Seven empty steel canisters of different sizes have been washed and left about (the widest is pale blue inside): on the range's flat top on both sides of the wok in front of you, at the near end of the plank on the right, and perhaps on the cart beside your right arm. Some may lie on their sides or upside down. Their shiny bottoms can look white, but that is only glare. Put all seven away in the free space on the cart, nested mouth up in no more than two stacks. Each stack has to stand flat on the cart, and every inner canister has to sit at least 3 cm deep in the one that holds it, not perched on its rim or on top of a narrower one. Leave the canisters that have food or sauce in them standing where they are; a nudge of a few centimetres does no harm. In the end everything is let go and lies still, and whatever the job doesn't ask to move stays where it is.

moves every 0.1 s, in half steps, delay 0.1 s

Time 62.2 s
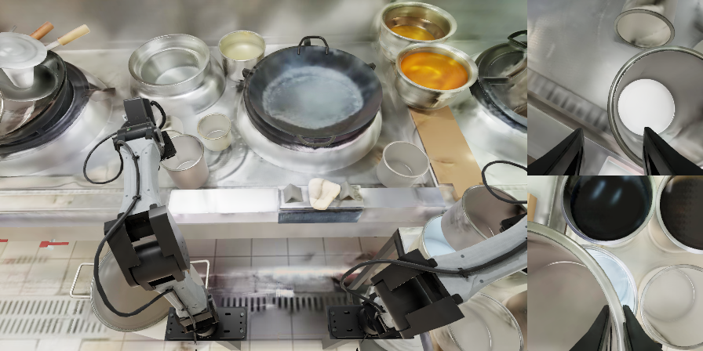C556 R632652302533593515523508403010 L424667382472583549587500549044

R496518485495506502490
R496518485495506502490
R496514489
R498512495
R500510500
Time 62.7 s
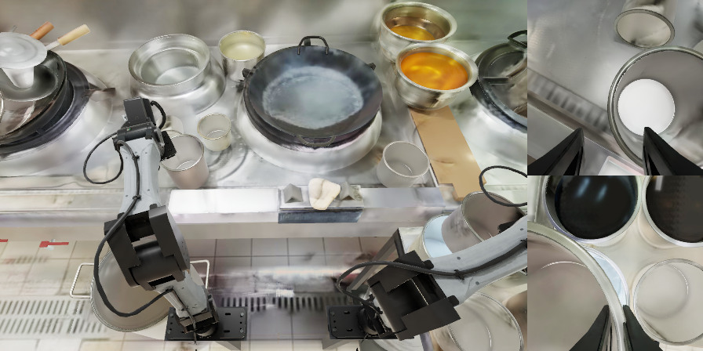C556 R632654299534593511518505402010 L424667382472583549587500549044

R499510502
R499508502
R497508501500496504490
R497508501500496504490
R498508504500496504490
R498506504500496504490
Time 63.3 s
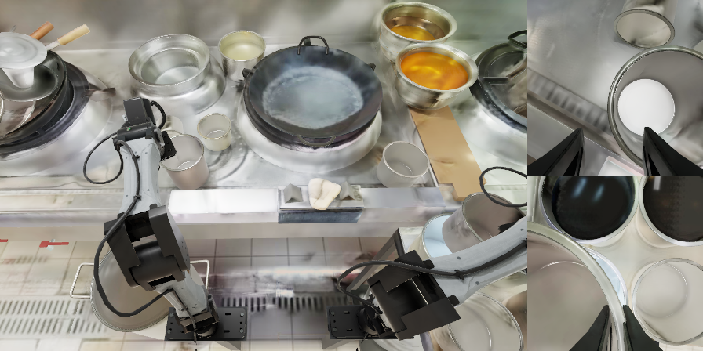C556 R632654299534593510517504402010 L424667382472583549587500549044

R498506504
R498506504
R498504504
R499504502
hold
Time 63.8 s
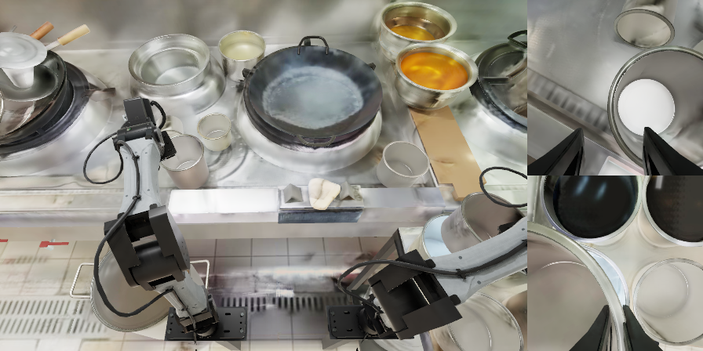C556 R632655299533594511519505402010 L424667382472583549587500549044

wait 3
R500504500
R500510500
R500514500
R502516501
R504512502
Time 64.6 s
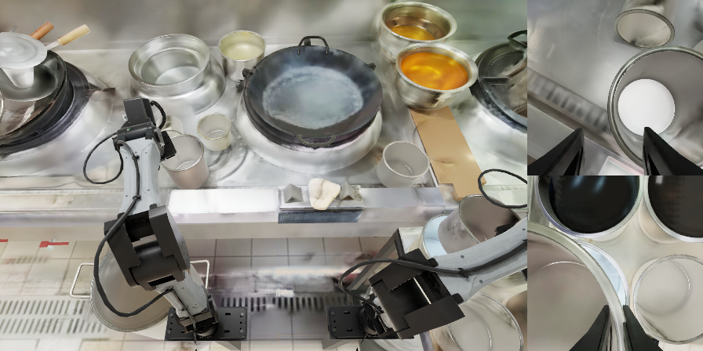C556 R631657299530595510519505402010 L424667382472583549587500549044

R502512501
R502508501
R502508501503500495490
R502506501501500494490
R502506501501500494490
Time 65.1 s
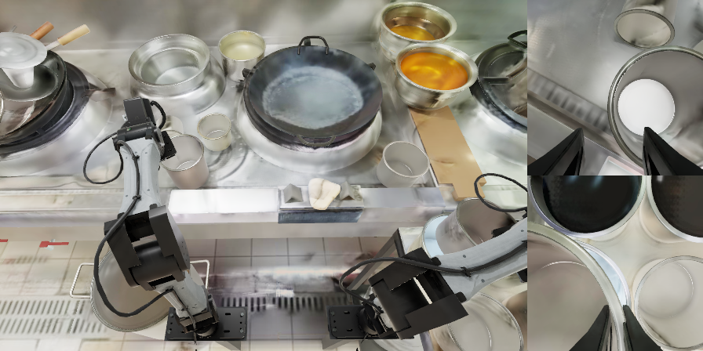C556 R632661299529595510519505402010 L424667382472583549587500549044

R506504501501500494490
R511502501502500492490
R509498500502500492490
R506502501502500492490
R504506500502500492490
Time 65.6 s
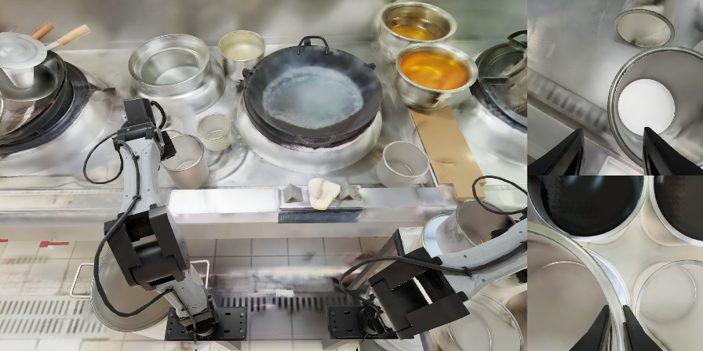C556 R633664300531595510519505402010 L424667382472583549587500549044

R498506499502500487490
R495504497503500486490
R493500496504500484490
R495500497503500486490
R492504498501500485490
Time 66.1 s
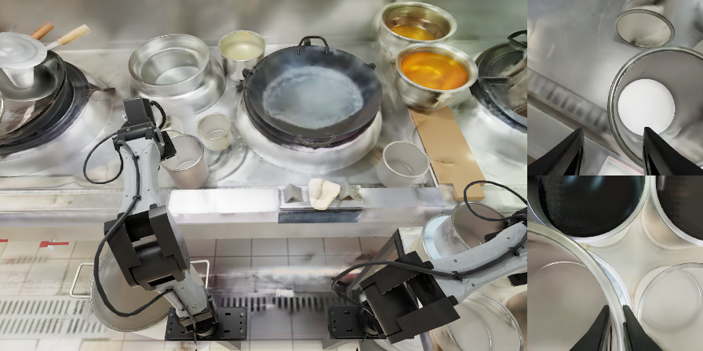C556 R633667299536593512519506402010 L424667382472583549587500549044

R492506498501500485490
R493502496501500485490
R495500497501500485490
R496500498501502485490
R494504499498502486490
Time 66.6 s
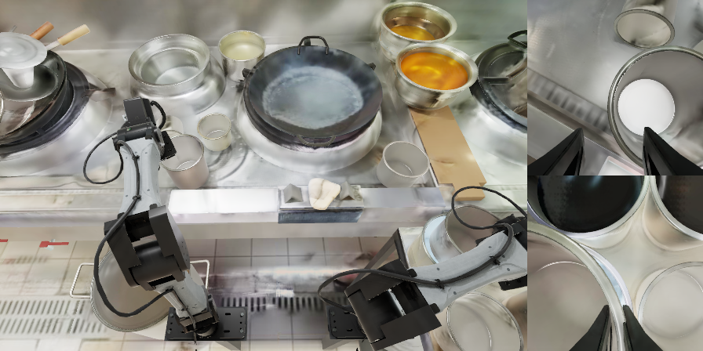C556 R631670299541590514519506402010 L424667382472583549587500549044

R494502499498502486490
R496504498499502488490
R501504498499504488490
R503506499498504490490
R503506499498504490490
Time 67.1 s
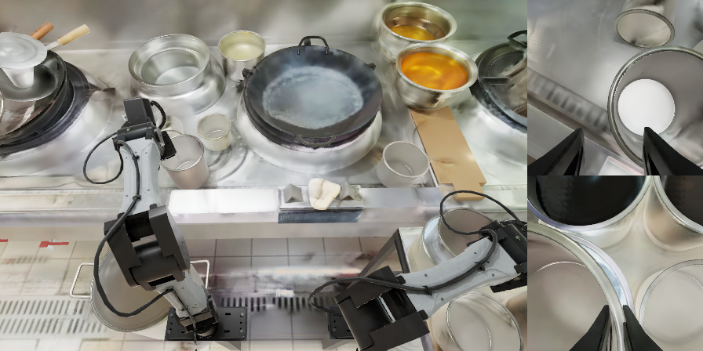C556 R629673299544589514521505402010 L424667382472583549587500549044

R503502499498504490490
R505502498498504490490
R504504500497504492490
R504506500497504492490
R504506500496504494490
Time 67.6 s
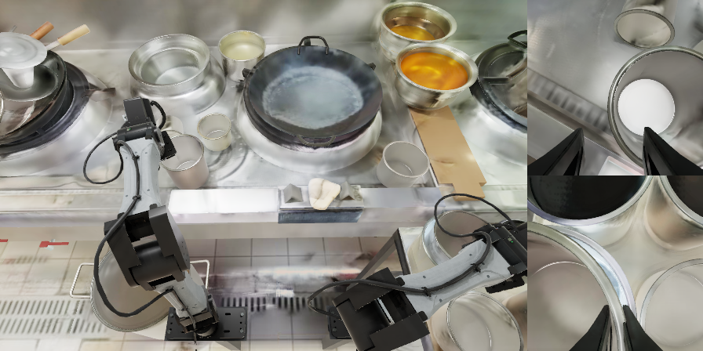C556 R629676299544589512522503402010 L424667382472583549587500549044

R507506499497506492490
R507506499497506492490
R507510499496506494490
R505510498496506494490
R507510499496506494490
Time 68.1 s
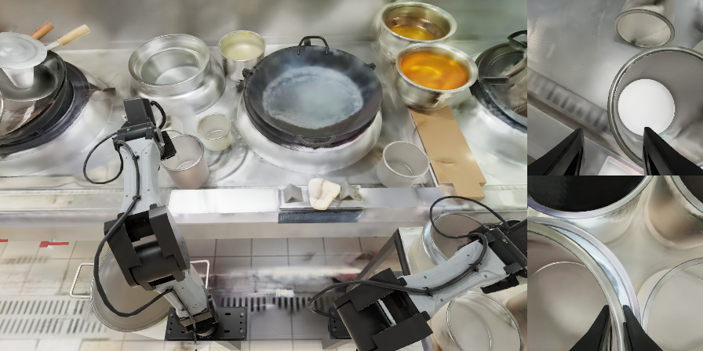C556 R629679299544589511522501402010 L424667382472583549587500549044

R507510499496506494490
R507512499496506496490
R507512499496506496490
R507514499496506496490
R507512499496506494490
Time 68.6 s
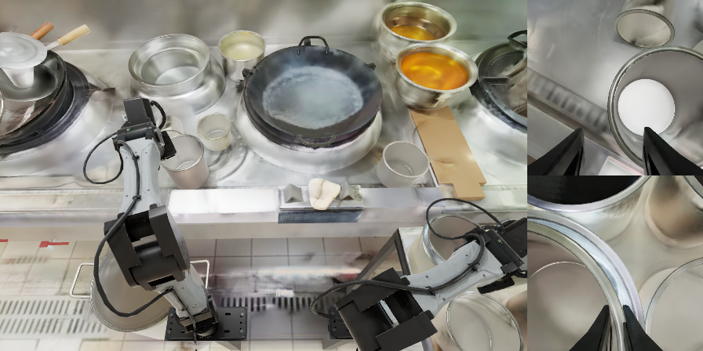C556 R629682299544589510522500402010 L424667382472583549587500549044

R507506499498506495490
R506502496497506496490
R504502496497506496490
R504502496497506496490
R504502496497506496490
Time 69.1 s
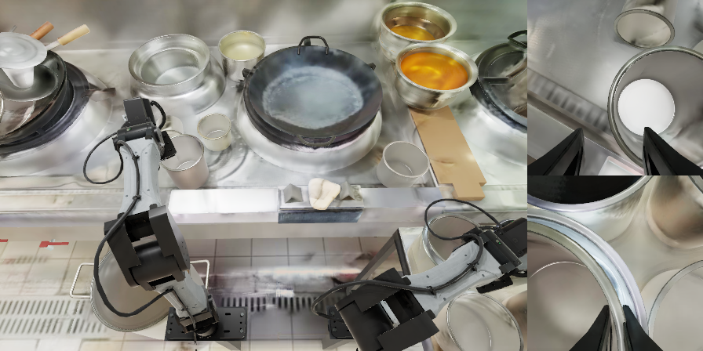C556 R629683300545589510522500402010 L424667382472583549587500549044

R504502496497506496490
R502502496
R500502496
R500502496
R500502496
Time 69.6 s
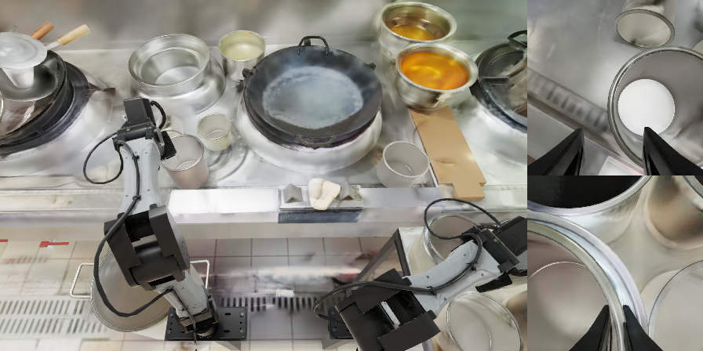C556 R630683300546588509520499402010 L424667382472583549587500549044

R500502496
R500502496
R499502497
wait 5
R499500502499500502514
R497496505499500502507
R497496505
R497496505
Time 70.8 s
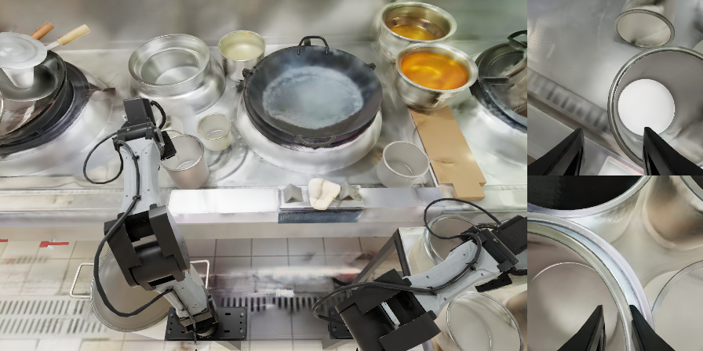C556 R630683300547588507518498402017 L424667382472583549587500549044

R496480509
R496462509
R495434511
R501410516504494496500
R509396527506490492500
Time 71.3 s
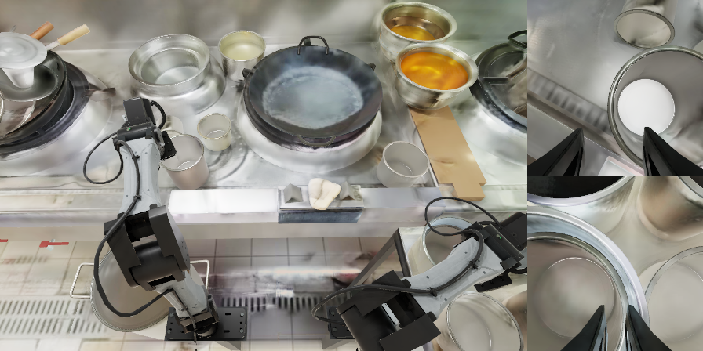C556 R627677299544589505518496402017 L424667382472583549587500549044

R508402533507484495500
R512414548506472496500
R512424562506462496500
R505438583507450499500
R501448597507442499500
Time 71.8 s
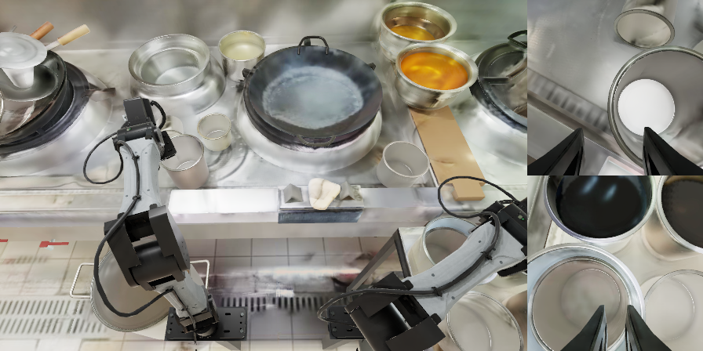C556 R630662306547588511529496404017 L424667382472583549587500549044

R497464577506452501500
R489472580505454503500
R485472589506452501500
R484474586508454502500
R480478589508454502527
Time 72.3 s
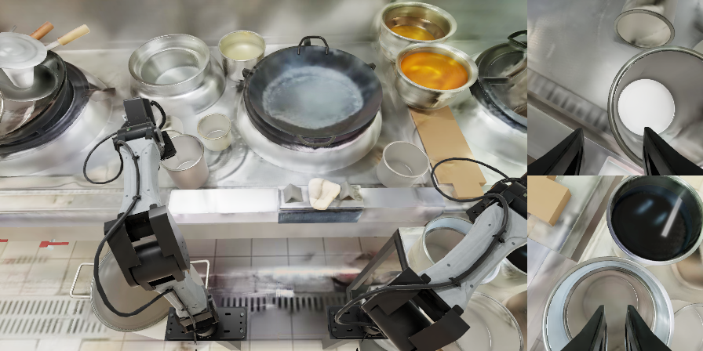C556 R630658320542588523553496415017 L424667382472583549587500549044

R477480596509454500527
R475480599509454500513
R471486597507456499500
R468488600507456499500
R465490601508456502500
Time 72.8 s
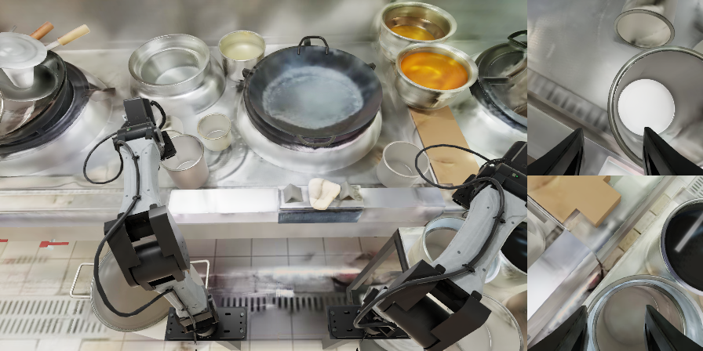C556 R626659336536588532571496430043 L424667382472583549587500549044

R463494600508456502500
R460496598508456502500
R455498598508454502500
R466492572508464502500
R464494572508464502500
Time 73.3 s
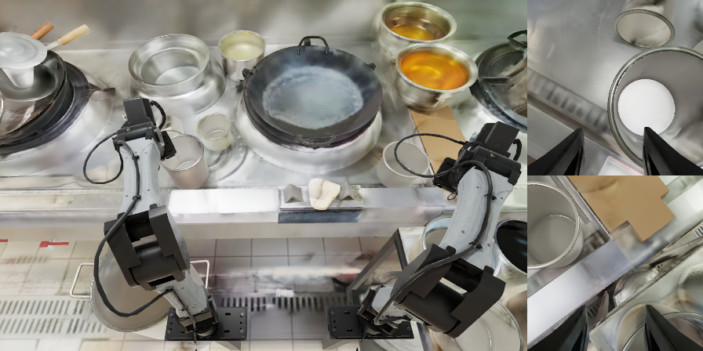C556 R620663352528588539585497447043 L424667382472583549587500549044

R458496580508462502500
R449502593507456504500
R460500572507464504500
R456500570509464504500
R451500576510462503500
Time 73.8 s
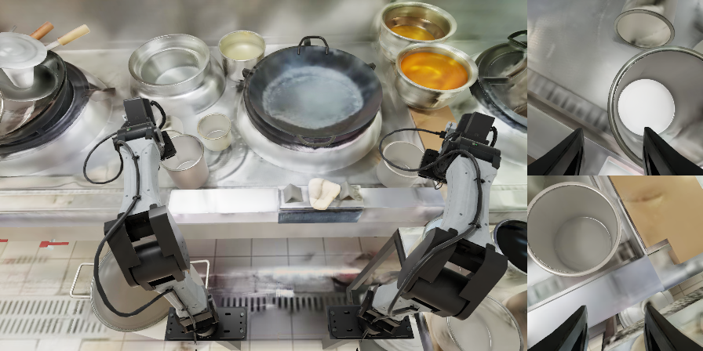C556 R615666363521587544592497462043 L424667382472583549587500549044

R439510586509456504500
R437516580506454505500
R442510571506458505500
R448504563508460506500
R453498557509466504500
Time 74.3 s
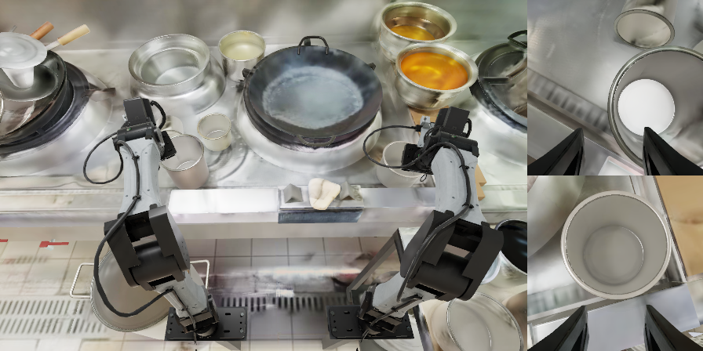C556 R606672376511587547598498481043 L424667382472583549587500549044

R461492546509472504500
R463490542509474504500
R469490540509476504500
R470490538508476506500
R471492535508478506500
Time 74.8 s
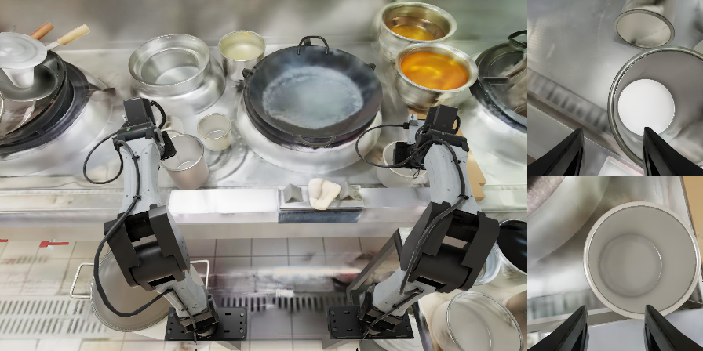C556 R602674380506587548600498490043 L424667382472583549587500549044

R471490535508478506500
R470490534509478504500
R470490534506478505500
R474488529506482505500
R478488527506484505500
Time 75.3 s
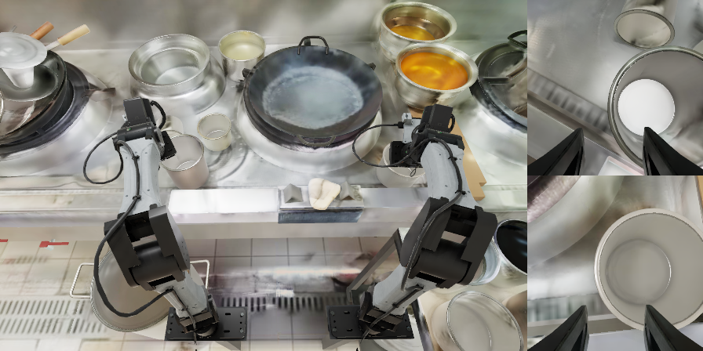C556 R600676383503587549600499496043 L424667382472583549587500549044

R480484521506486505500
R480484521506486505500
R480484521506486505500
R480484521508486506500
R483488516506488505500
R489494508503492504500
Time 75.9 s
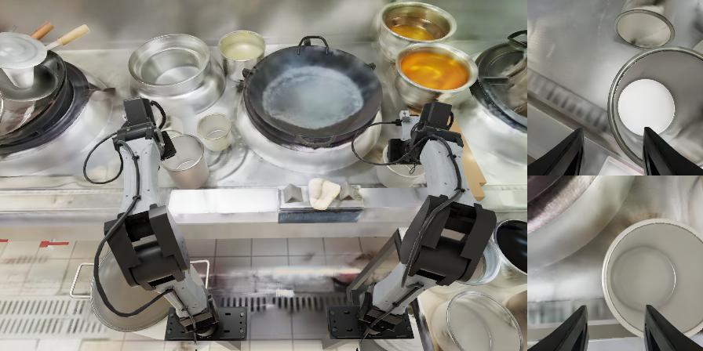C556 R598674385500586551600500500043 L424667382472583549587500549044

R495496506
hold
hold
hold
hold
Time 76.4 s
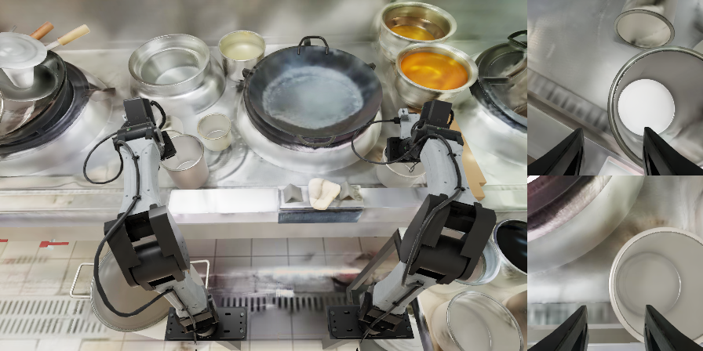C556 R597674386498585552600501503043 L424667382472583549587500549044

R499520506
R495538515
R494562526
R493586523
R496598516492506503500
R501596512490508502500
R506576505490508502500
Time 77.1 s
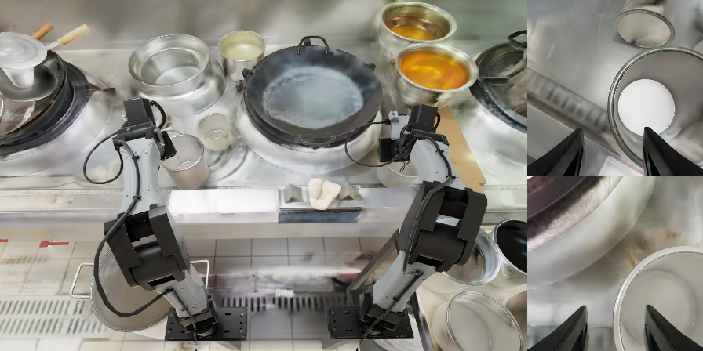C556 R596685395497584555600500506043 L424667382472583549587500549044

R508562502493508501500
R507544495495508502500
R506532487493508501500
R505526485493508501500
R505524485494508499500
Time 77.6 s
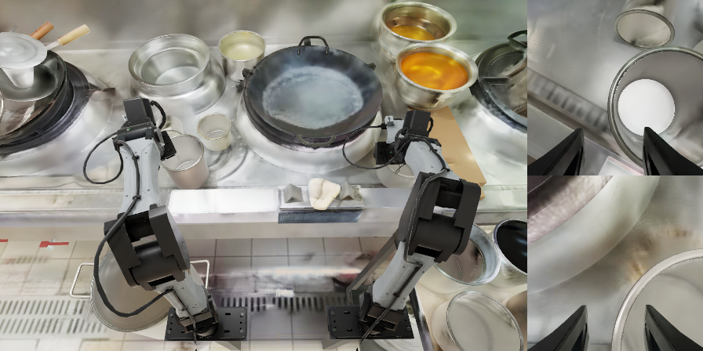C556 R596690397496584554600501505043 L424667382472583549587500549044

R505524485494506499500
R505524485493506501500
R504518488496506500480
R504512493497504501480
R503506495498504499490
hold
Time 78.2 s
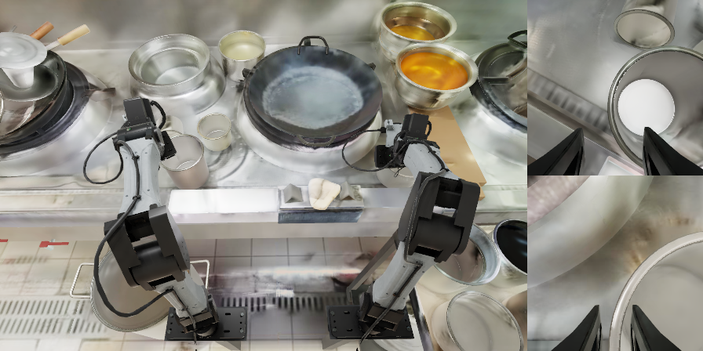C556 R597693395498586552600501503024 L424667382472583549587500549044

hold
hold
R499498502502498501476
R499498502502498501476
R497498501502498501491
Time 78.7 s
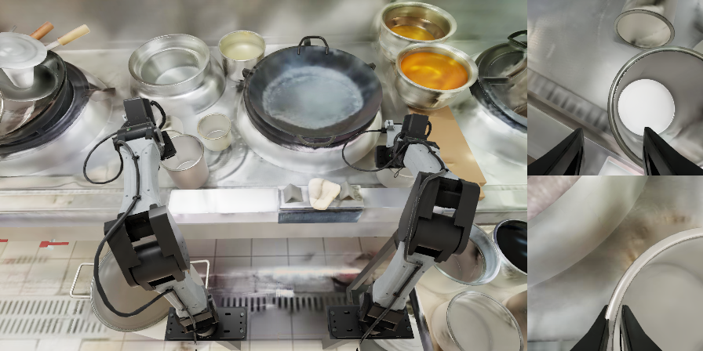C556 R597693395499586552600500501010 L424667382472583549587500549044

R497498501502498501490
R497498501502498501490
R496484498
R496472498
R496458498
R496446498
R497432501
R498422504507500499490
R502424510510500498490
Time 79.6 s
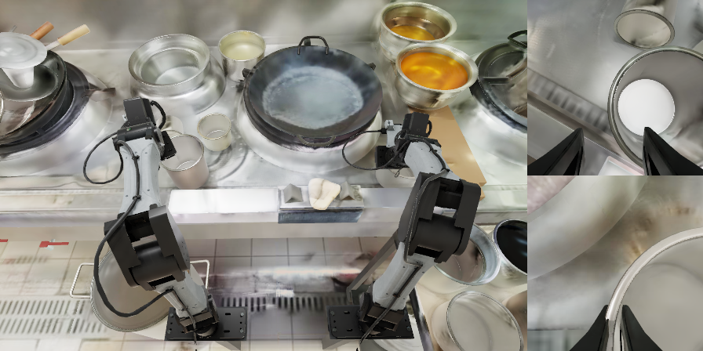C556 R596692392497588547600502502010 L424667382472583549587500549044

R504428515515500496490
R506430519516500495490
R506430519516500495490
R508430520516500495490
R508430520516500495490
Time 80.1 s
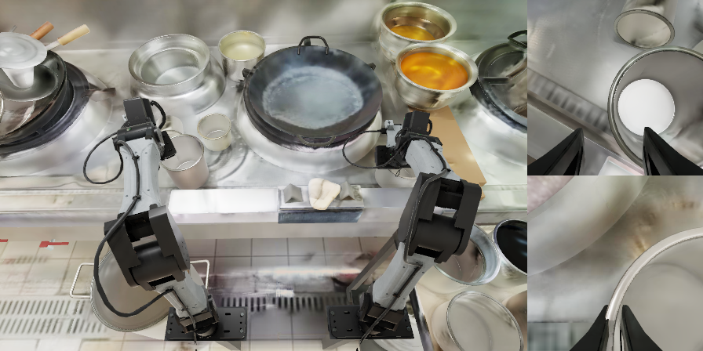C556 R595691391496589546600504502010 L424667382472583549587500549044

R509436518516500495490
R506450514513500496490
R505472507506500496490
R504494502
R503506499
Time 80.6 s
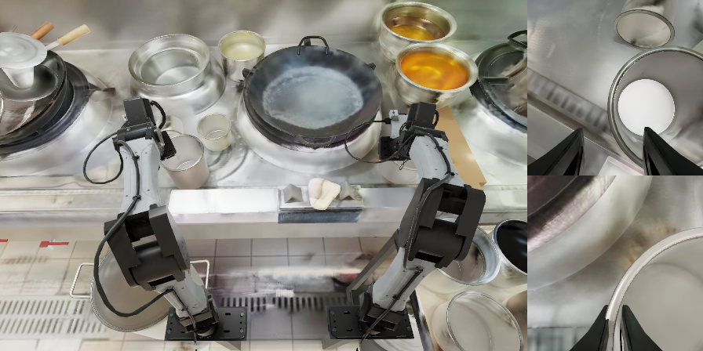C556 R596682394498585552600501502010 L424667382472583549587500549044

R501506498
R502506501
R502506501
R502506501
R500506500
R500506500
R500506500
R500506500
R500506500
R500506500
R500504500
R500504500
R500504500
R500504500
R512482495497504496490
R522458491495508493490
R539424484493512487490
R554400482493516483490
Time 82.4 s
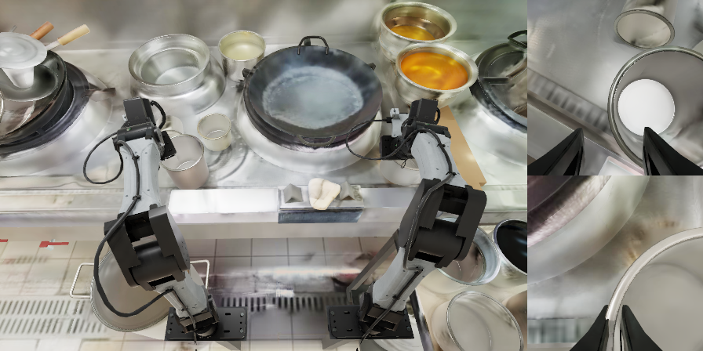C556 R597677392499588547600501501010 L424667382472583549587500549044

R569392470491520478490
R583394459488524474490
R590414437485526472490
R593428426483528471490
R584450421484526474490
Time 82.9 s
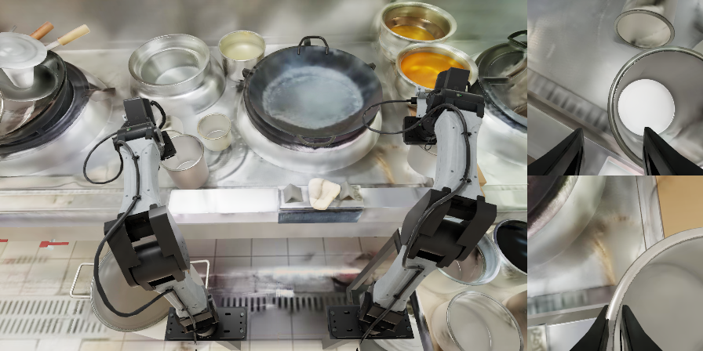C556 R609655381515591538599489488010 L424667382472583549587500549044

R574460423488522476490
R564466420488520479490
R543466437493514483490
R539458430497512483490
R538456420498512481490
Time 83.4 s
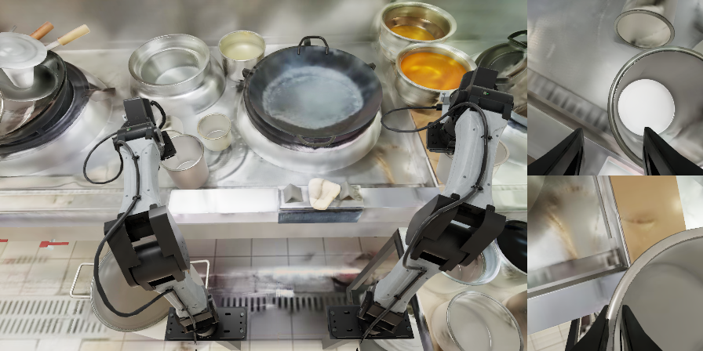C556 R619652370526592528595479478010 L424667382472583549587500549044

R542460403496516482490
R532476418492514485490
R529490416490514488490
R527502411489512490490
R530502396487514491490
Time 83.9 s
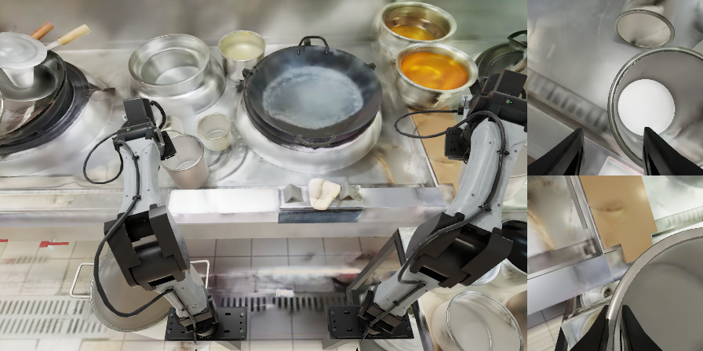C556 R625646357534591526592474471010 L424667382472583549587500549044

R523494418489512490490
R519494418492512489490
R518502411491512491490
R523506395490514493490
R518502420493510492490
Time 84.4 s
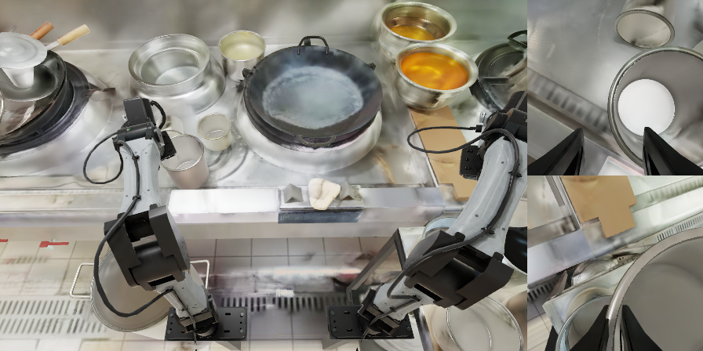C556 R629644341539590520588470463010 L424667382472583549587500549044

R513504421494508495490
R510510418493508496490
R513514403495512497490
R505510427495508497490
R500512428498506499490
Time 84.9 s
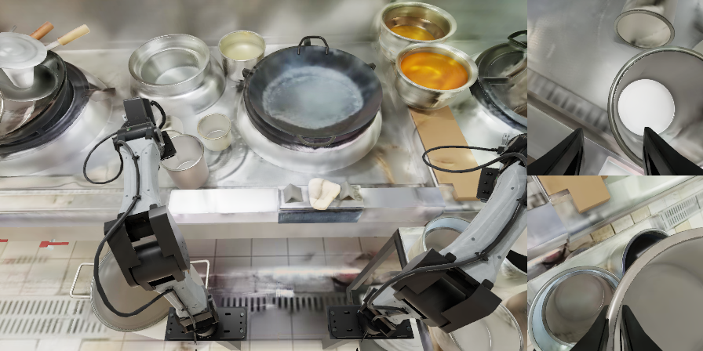C556 R632643325543589516584468456010 L424667382472583549587500549044

R497520425499506502490
R498526410498508504490
R496518436
R490522439500502504490
R487532433503504508490
